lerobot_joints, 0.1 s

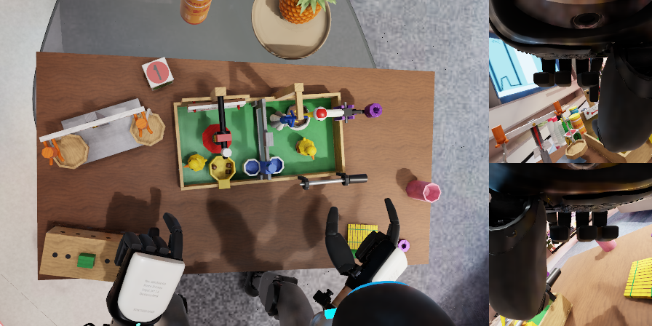R joints -4 -33 33 -27 -5 29 -90, 197 -181 263, 82 -4 -57, -21 90 -38, 88, tips -31 -46 210, -32 -152 218, -11 -72 124, 12 -75 124, 33 -86 130. L joints -1 74 -48 -29 43 53 74, 180 194 316, 68 -12 -72, 60 -47 64, 32, tips 3 77 200, 4 127 207, 10 76 122, 32 81 120, 54 87 122. Camera 314 189 1016, -4 -18 -98, 3 -98 18
{"right_j1.pos": -3.6, "right_j2.pos": -33.0, "right_j3.pos": 33.1, "right_j4.pos": -27.3, "right_j5.pos": -5.5, "right_j6.pos": 28.9, "right_j7.pos": -90.3, "right_grip.pos": 85, "right_thumb_x.pos": -30.7, "right_thumb_y.pos": -46.4, "right_thumb_z.pos": 210.1, "right_index_x.pos": -32.4, "right_index_y.pos": -151.9, "right_index_z.pos": 217.6, "right_middle_x.pos": -11.0, "right_middle_y.pos": -71.5, "right_middle_z.pos": 124.2, "right_ring_x.pos": 12.1, "right_ring_y.pos": -75.4, "right_ring_z.pos": 124.0, "right_little_x.pos": 32.5, "right_little_y.pos": -85.6, "right_little_z.pos": 130.3, "left_j1.pos": -0.7, "left_j2.pos": 74.4, "left_j3.pos": -48.0, "left_j4.pos": -29.5, "left_j5.pos": 43.0, "left_j6.pos": 52.6, "left_j7.pos": 74.3, "left_grip.pos": 31, "left_thumb_x.pos": 3.5, "left_thumb_y.pos": 77.3, "left_thumb_z.pos": 199.9, "left_index_x.pos": 4.3, "left_index_y.pos": 127.0, "left_index_z.pos": 207.3, "left_middle_x.pos": 9.9, "left_middle_y.pos": 76.1, "left_middle_z.pos": 121.9, "left_ring_x.pos": 32.2, "left_ring_y.pos": 80.5, "left_ring_z.pos": 120.1, "left_little_x.pos": 53.6, "left_little_y.pos": 86.6, "left_little_z.pos": 121.7}

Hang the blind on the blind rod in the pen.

{"right_j1.pos": 2.6, "right_j2.pos": -26.5, "right_j3.pos": 31.5, "right_j4.pos": -30.2, "right_j5.pos": -3.2, "right_j6.pos": 28.5, "right_j7.pos": -90.5, "right_grip.pos": 92, "right_thumb_x.pos": -30.7, "right_thumb_y.pos": -46.8, "right_thumb_z.pos": 210.1, "right_index_x.pos": -32.4, "right_index_y.pos": -151.6, "right_index_z.pos": 217.7, "right_middle_x.pos": -11.0, "right_middle_y.pos": -71.6, "right_middle_z.pos": 124.1, "right_ring_x.pos": 12.1, "right_ring_y.pos": -75.5, "right_ring_z.pos": 123.8, "right_little_x.pos": 32.5, "right_little_y.pos": -85.6, "right_little_z.pos": 130.3, "left_j1.pos": -0.7, "left_j2.pos": 74.4, "left_j3.pos": -48.0, "left_j4.pos": -29.5, "left_j5.pos": 43.0, "left_j6.pos": 52.6, "left_j7.pos": 74.3, "left_grip.pos": 29, "left_thumb_x.pos": 3.5, "left_thumb_y.pos": 76.8, "left_thumb_z.pos": 200.1, "left_index_x.pos": 4.3, "left_index_y.pos": 127.4, "left_index_z.pos": 207.4, "left_middle_x.pos": 9.9, "left_middle_y.pos": 76.1, "left_middle_z.pos": 121.8, "left_ring_x.pos": 32.2, "left_ring_y.pos": 80.5, "left_ring_z.pos": 120.1, "left_little_x.pos": 53.6, "left_little_y.pos": 86.6, "left_little_z.pos": 121.6}
